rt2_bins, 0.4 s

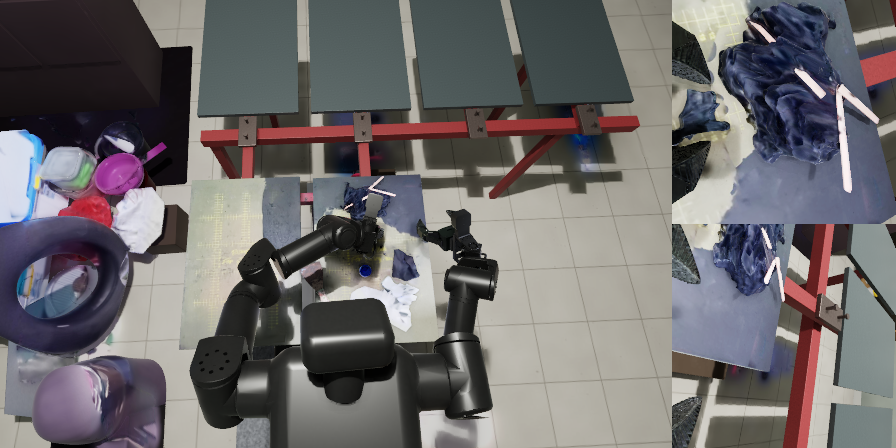R 485 -327 103, 77 25 -59, 29 -96 -2, 95. L 473 -121 16, 40 -12 -91, -30 -95 -1, 54. Camera 63 14 1337, 31 -2 -95, -4 -100 1

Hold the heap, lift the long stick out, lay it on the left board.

0 128 128 128 128 128 128 0 128 128 148 129 128 127 105
